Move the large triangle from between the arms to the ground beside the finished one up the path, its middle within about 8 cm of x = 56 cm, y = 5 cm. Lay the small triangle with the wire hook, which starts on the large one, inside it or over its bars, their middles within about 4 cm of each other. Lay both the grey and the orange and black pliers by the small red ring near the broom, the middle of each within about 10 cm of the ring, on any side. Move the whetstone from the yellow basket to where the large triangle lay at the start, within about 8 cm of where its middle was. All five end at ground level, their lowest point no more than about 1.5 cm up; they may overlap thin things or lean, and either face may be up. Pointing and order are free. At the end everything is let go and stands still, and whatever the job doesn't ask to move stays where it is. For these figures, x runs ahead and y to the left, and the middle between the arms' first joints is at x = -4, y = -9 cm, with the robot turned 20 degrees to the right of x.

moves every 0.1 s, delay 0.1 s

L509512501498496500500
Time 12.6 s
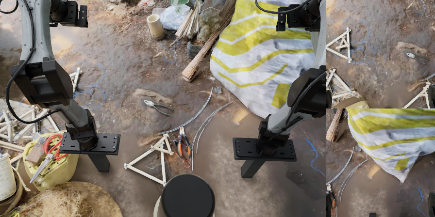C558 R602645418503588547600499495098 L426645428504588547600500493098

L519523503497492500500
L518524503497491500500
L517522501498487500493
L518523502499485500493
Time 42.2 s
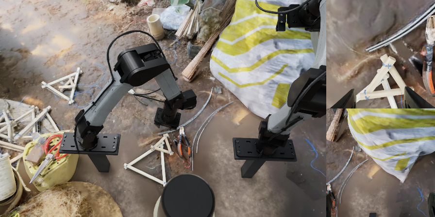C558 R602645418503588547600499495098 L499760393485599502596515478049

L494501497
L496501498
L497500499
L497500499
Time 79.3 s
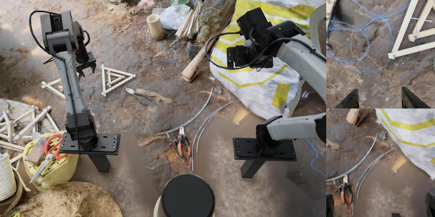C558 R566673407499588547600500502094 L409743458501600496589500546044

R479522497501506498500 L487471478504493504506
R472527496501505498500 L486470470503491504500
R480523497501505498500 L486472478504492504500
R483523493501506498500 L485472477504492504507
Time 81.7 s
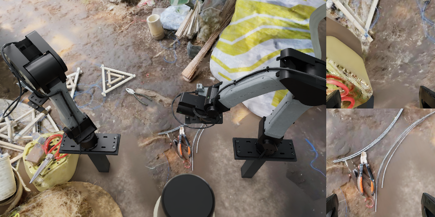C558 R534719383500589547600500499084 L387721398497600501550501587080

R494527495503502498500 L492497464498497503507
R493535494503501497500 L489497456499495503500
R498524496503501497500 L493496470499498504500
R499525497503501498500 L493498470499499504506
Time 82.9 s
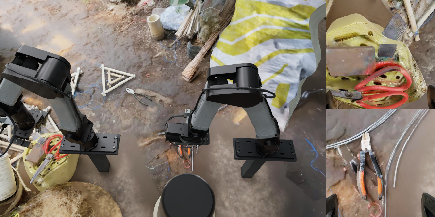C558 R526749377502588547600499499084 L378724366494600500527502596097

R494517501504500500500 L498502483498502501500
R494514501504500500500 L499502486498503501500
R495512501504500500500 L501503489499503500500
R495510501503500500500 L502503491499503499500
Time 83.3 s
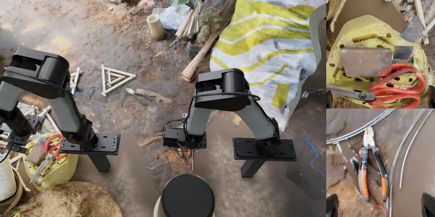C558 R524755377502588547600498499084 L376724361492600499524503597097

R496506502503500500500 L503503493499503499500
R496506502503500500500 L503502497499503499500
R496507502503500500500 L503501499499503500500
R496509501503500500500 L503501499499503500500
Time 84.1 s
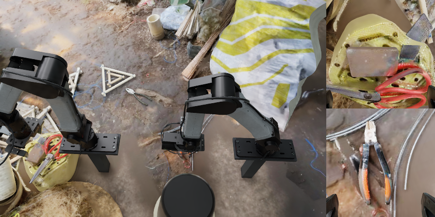C558 R523760376502588547600498499084 L376725359492600499525503597097

R498500502503500500500 L503500499
R498500502503500500500 L503500499
R499500503503500500500 L503500499
R499500503503500500500
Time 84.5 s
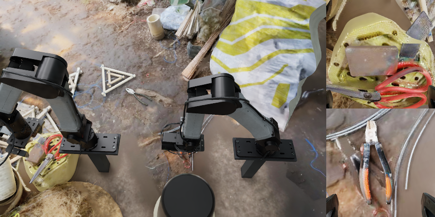C558 R523760376502588547600498499084 L377725359493600499526503596097

R499500503503500500500
R499500503503500500500 L499498500
R499500503503500500500 L499498500
R499501502503500500500 L499498500
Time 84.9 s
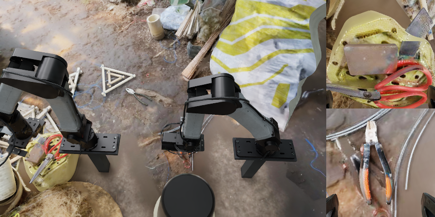C558 R523760376502588547600498499084 L378726359493600499527503596097

L499498500
L498498500
L498498500
L499498500
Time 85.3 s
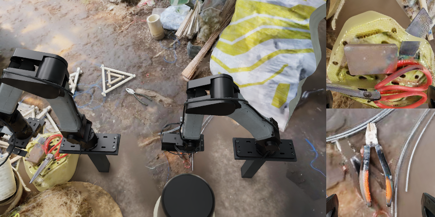C558 R522760376502587549600498499084 L378725359493600499527503596097

hold
hold
hold
hold
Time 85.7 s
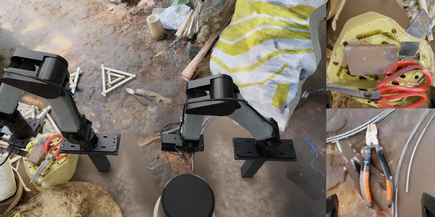C558 R522760377502587549600498499084 L377725359492600499527503596097

R499504506502499500493 L499501499501492500500
R498508511504497500493 L499502497501484499500
R500511515505496499493 L499504496502477499500
R502511517505495497500 L498505495502472499500
R503511518505495497500 L498506495502470498494
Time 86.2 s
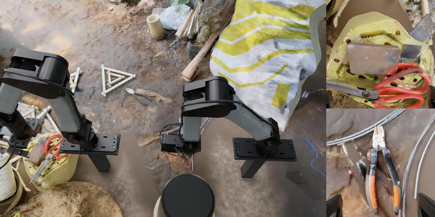C558 R520763378498585552600502501075 L377725358492600499516502599097

R503511517505494497500 L500507495503469498494
R504511516505494496495 L498507495503469498494
R505511515505494495495 L497506495503469499500
R505511514505495496495 L499508496503469498500
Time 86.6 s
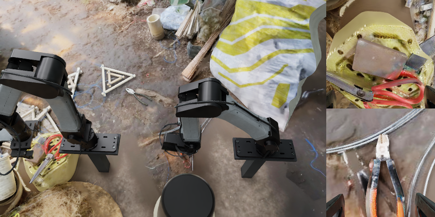C558 R519768383495582556600503506071 L377726357492600499488501599089

R503511513505495496500 L498507497503469499500
R504511512504496496500 L498508497503469498495
R504510511504496497500 L499508497503469498495
R504510511504496497500 L499508497503468498495
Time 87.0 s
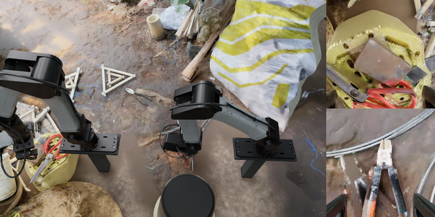C558 R519772386492580560599502510067 L376728356493600498462499592085

R505510510504496497500 L498508498503468499500
R505509509503497496500 L498508498503468499500
R505509509502498496500 L499509498503468499500
R504508508501499497500 L500509498503468499495
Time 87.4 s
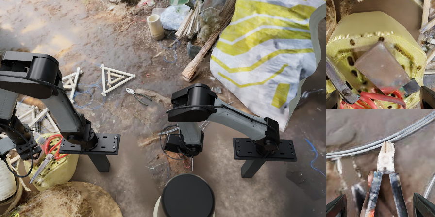C558 R519775388490578562599501514067 L375729355492600498438497578082

R504508508 L501510498503468499495
R505507507 L503511498503469499500
R504507507 L504511498503469498500
R504506506 L504511497503468498500
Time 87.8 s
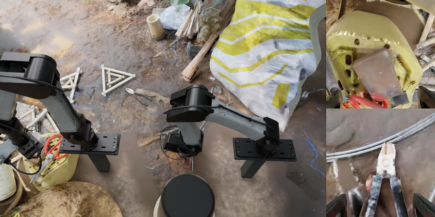C558 R519778389490577563599501514067 L374730355490599498419493558077

R504506506 L504511497503468498500
R504505505 L503515497502475498500
R504504505 L502518498501483497500
R504503504 L502519498501489497500
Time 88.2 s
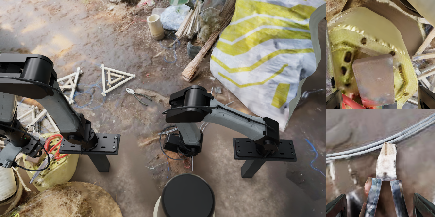C558 R519779390491577563599500514067 L372733354489599498407490536077

R504503504 L504515497500492496500
R504503504 L504513497500494496500
R504503504 L503513497500495497500
R504502504 L502514497500496497500
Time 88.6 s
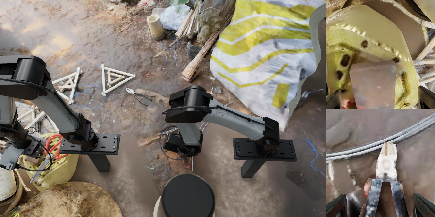C558 R519780390491577563599500514067 L372736354490599498405491530077

R504502503 L503512498500497497500
R505503502 L504510499500497497500
R505504500 L502508499500497497500
R505503500 L504508499500497497500
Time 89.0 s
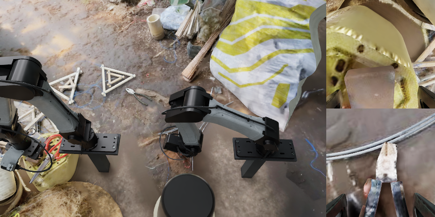C558 R519781390491577563599500514067 L371738354489599498405491530077

R504502501 L503507499500497497500
R503501501 L502505499500498498500
R503501501 L503505499500498498500
R503501501 L503505499500498498500
R503501501 L503505499500498497500
R503501501 L503505499500498497500
R503501501 L503505499500498497500
R503500501 L503505499500498497500
R504501501 L503505499500498497500
R503500501 L503505499500498497500
R503501501 L503505499500498497500
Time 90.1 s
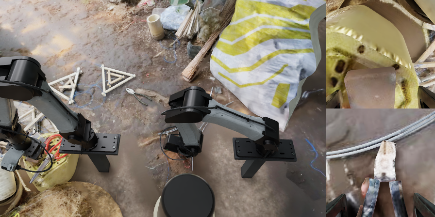C558 R519781390491577563599500514067 L371739354490599498405491530077

R503500501 L501504499
R503500501
R503500501 L498500499
R503500501 L497499499
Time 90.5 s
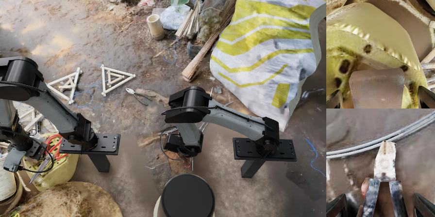C558 R519781390491577563599500514067 L373740354493600498404493529077

R503500501 L497499499
R503501501 L497499499
R503500501 L497499499
R503500500 L497499499
R503500500 L497499499
R503500500
R503500500
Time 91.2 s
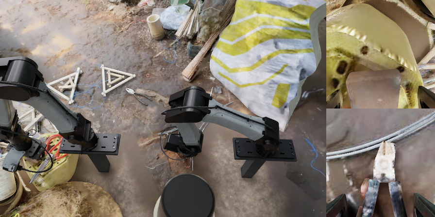C558 R519781390491577563599500514067 L372740354492600498404493528077

R503500500
R503500500
R502500500500500500482 L502500499499500500477
R501500500500500500482 L503500499499500500477
R500501500500500500477 L503500499499500500475
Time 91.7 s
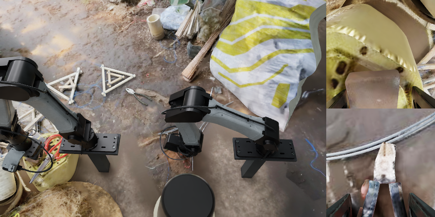C558 R519781391491577563599500514054 L372740354492600498404493528060

R500501499499499500485 L503500499500500500485
R499501498499499500493 L502500500500500501493
R499501498499499500493 L502500500500500501493
R499501498499500500493 L502500501500500501493
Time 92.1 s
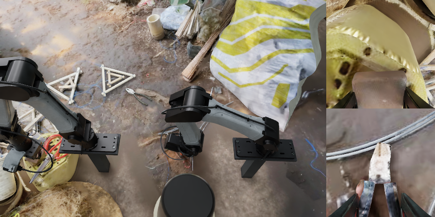C558 R520781391492577564599499514043 L372740353493600497404494528047

R499501498499500500460 L502500501500500501460
R499501498 L502500501
R499501498 L502500501
R499501498 L502500501
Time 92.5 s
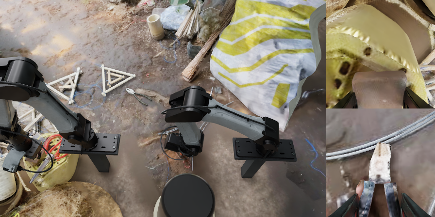C558 R520781391492577564599499514043 L372740353493600497404494527047

R499501498 L503500501
R498486500 L499494496
R496471500 L496488491
R492469501 L494487491
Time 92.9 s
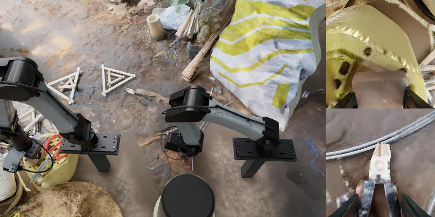C558 R521781390493578563599497515043 L373740353493600497404494526047

R482454512502497505490 L488470493500506503490
R478443520503495505490 L482452497500511504490
R475444531503493503490 L484453510500515505490
R475455538503492502490 L485462524500518507490
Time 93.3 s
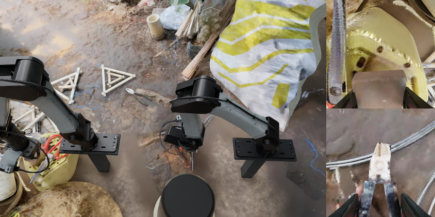C558 R519769393491579561599498516043 L373732351497600497404498529047

R477466539502491501490 L495473534501520504490
R476475540502490500490 L502483541501520503490
R469477543503489502490 L501488543501519504490
R465478546503489503490 L504492545501519503490
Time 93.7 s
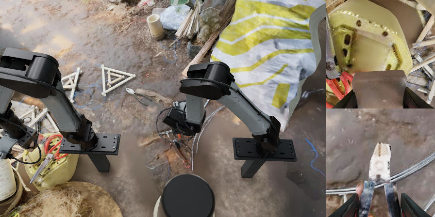C558 R516763404489580559598497522043 L373725361495600498412496547047

R472480533503491503490 L504494530501512502490
R473484533503491502490 L507496529501511501490
R473487536503490502490 L510497534501512501490
R470488546503491503490 L513498542501516501490
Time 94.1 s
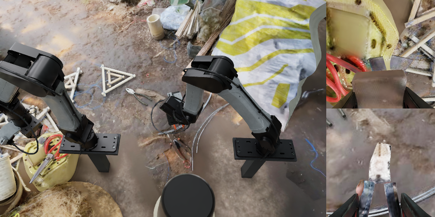C558 R510760414484580558596498529043 L375725372494600500421495561047

R479491534503493502490 L510498529501510500490
R482497530502492500490 L514500526501510500490
R481499532501491499490 L519501529501512500490
R476497542501491501490 L525503536500516499490
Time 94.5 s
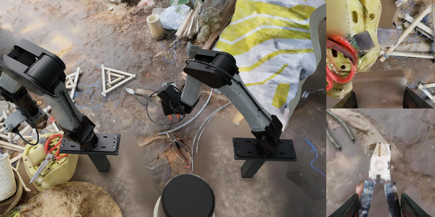C558 R504760425479579558594499534042 L379725382494600501430495571047

R480493534502493502490 L519502525500511500490
R479492534503492502490 L521504521501510500490
R478495534502491501490 L528506521500512499490
R476496542502491501490 L535507525500515499490
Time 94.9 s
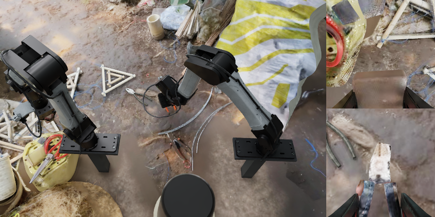C558 R500760435476579556592499540042 L386726391494600502441495581047

R481493534502493502490 L524504518500510500490
R480491535503493503490 L526504515500510500490
R477493537502492502490 L531505515500512500490
R474494544502491502490 L539507517500515500490
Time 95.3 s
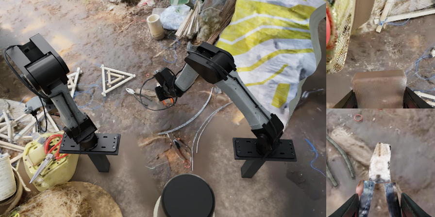C558 R496761445474580554589499545042 L395728397495600501453497588047

R480491534503493503490 L526504511501510500490
R480492534504492504490 L527503509501510500490
R478496536503492503490 L532504511501512500490
R475499542502491503490 L541506513501515500490
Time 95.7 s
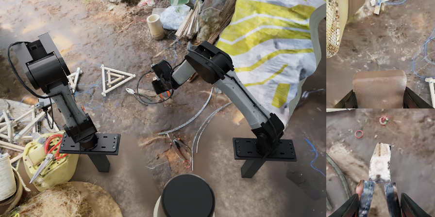C558 R491763455471580553587499550042 L405731401496600501466498594047

R478501541503491503490 L542506511501515500490
R478502538504491504490 L543507508500515500490
R479504535503491503490 L543508506500515500490
R482508526503492503490 L543509504500514500490
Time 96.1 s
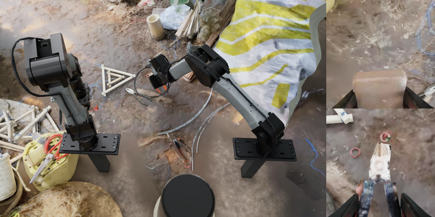C558 R487768466468580550584499555042 L419733405497600503485496599047

R484509520503492504490 L543511501498514499490
R487510517503493504490 L543512499497514500490
R488508513503494503490 L543512498498514500490
R490505511503496503490 L543511498499514500490
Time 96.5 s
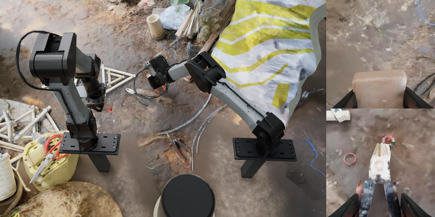C558 R485776471465580548580500560042 L433736407498600503504497600047

R491502510503497503490 L542511497499514500490
R490498511503498504490 L541512494498515500490
R491496511503498504490 L542512495499515500490
R492498509503498503490 L543511497500515500490
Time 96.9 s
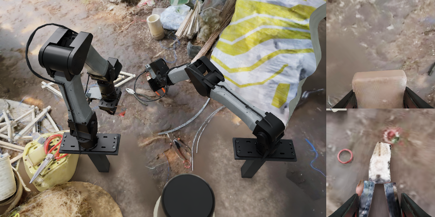C558 R484781471464580548579499561042 L447740405498600501522499597047

R494497508502498503490 L542512495501515499490
R495496507502498503490 L541513490501515499490
R496496506502498503490 L539514486500515500490
R496496506502498503490 L535514480499515500490
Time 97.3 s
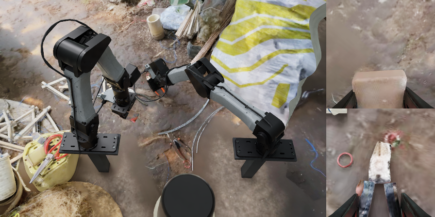C558 R484781472463579548579499561042 L460745402498600502540499592047

R496496505502498502490 L532515476499515499490
R496496505502498502490 L529515472499515499490
R496496506502498503490 L522517465499515500490
R496496506502498503490 L513518458498516501490
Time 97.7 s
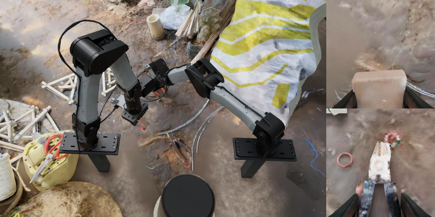C558 R484781472463579548579499561042 L471750395500600504556497583047

R496496505502498502490 L507518454497515502490
R496496505502498502490 L503519454497515503490
R496496506502498503490 L503520456497515502490
R496496506502498503490 L502520457497515502490
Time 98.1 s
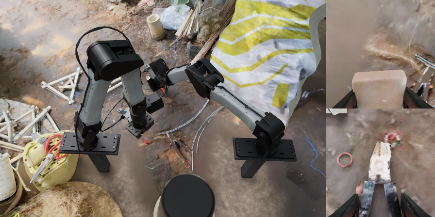C558 R484781472463579548579499561042 L475756383501600503571497571047

R496496505502498502490 L500523458497516502490
R496496505502498502490 L500526460497516502490
R496496506502498502490 L498524465497513503490
R496496506502498503490 L496525471497512503490
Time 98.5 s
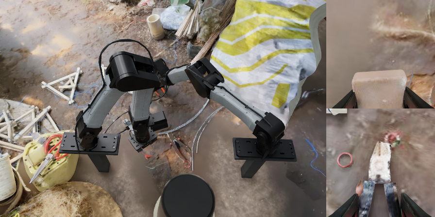C558 R484781472463579548579499561042 L477764371500600503583498556047

R496496506502498503490 L501525479498511501490
R496496505502498502490 L502524483498510501490
R496496505502498502490 L500515488498508501490
R496496506502498503490 L499513491498507501490
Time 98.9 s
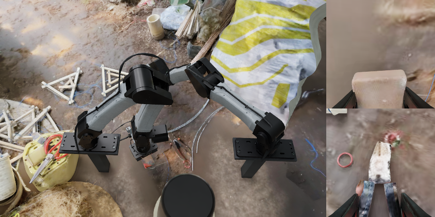C558 R484781472463579548579499561042 L478772365499600502588499548047

R496496505502498503490 L500513494498507500490
R496496505502498502490 L498514493498509501490
R496496505502498502490 L497512493498509502490
R496496506502498503490 L499510493498508501490
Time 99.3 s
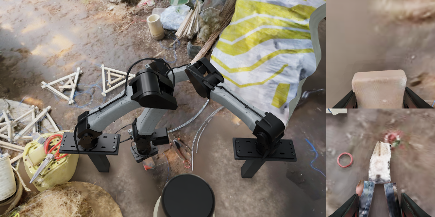C558 R484781472463579548579499561042 L478776365500600502589499545047

R496496506502498503490 L500509494498507500490
R496496505502498502490 L499509494498506500490
R496496505502498502490 L498510494498505501490
R496496506502498503490 L498508494498504501490
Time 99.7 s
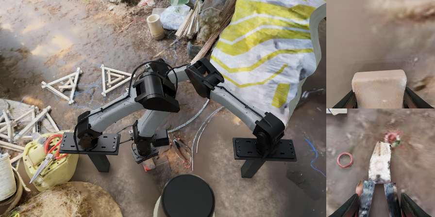C558 R484781472463579548579499561042 L478779365500600502591499542047

R496496506502498503490 L499505494498504501490
R496496506502498502490 L499503494498504500490
R496496505502498502490 L499502494498504500490
R496496506502498503490 L498502494498504501490
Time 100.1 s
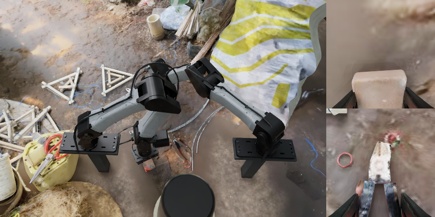C558 R484781472463579548579499561042 L478780365500600502591499542047

R496496506502498503490 L497502494498504501490
R496496505502498502490 L497502494498504501490
R496496505502498502490 L497502494498504501490
R496496506502498503490 L497501494498504501490
R496496506502498503490 L497501494498504501490
R496496505502498502490 L497501495498503501490
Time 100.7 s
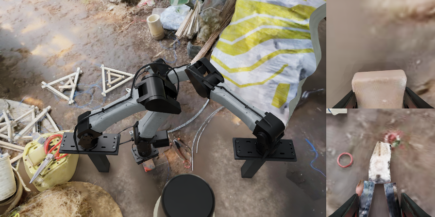C558 R484781472463579548579499561042 L478780365500600502591499541047

R496496505502498502490 L497501495498503501490
R496496506502498502490 L498501496499503501490
R496496506502498503490 L497501496499503501490
R496496506502498503490 L497501496
R496496505502498502490 L497501496499502501490
R496496505502498502490 L497501496
R496496506502498503490 L497501496498502501490
R496496506502498503490 L497501496498502501490
R496496505502498502490 L497501496
R496496505502498502490 L497501496
R496496506502498503490 L498501496
R496496505502498503490 L498501497
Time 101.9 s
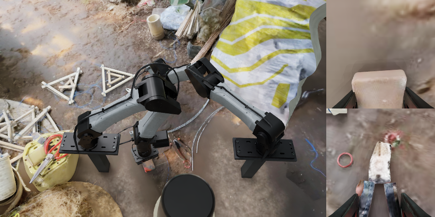C558 R484781472463579548579499561042 L478780364500600502591500540047

R496496505502498502490 L498501497
R496496505502498502490 L498501497
R496496506502498503490 L498501497
R496496506502498503490 L499500497
R496496505502498502490 L499500498
R496496505502498502490 L499500498
R496496505502498503490
R496496506502498503490
R496496505502498502525 L499500498500501500531
R496496506502498502525 L499500498500501500531
R496496505502498503520 L499500499500501501524
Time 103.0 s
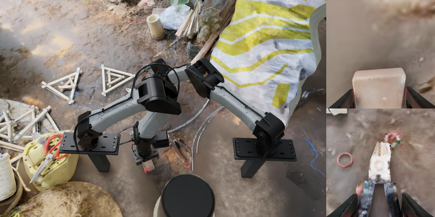C558 R484781472463579548579499561055 L478780364500600501592500540064

R496496506502499503500
R497497505
R497498504
R497476504 L502482500
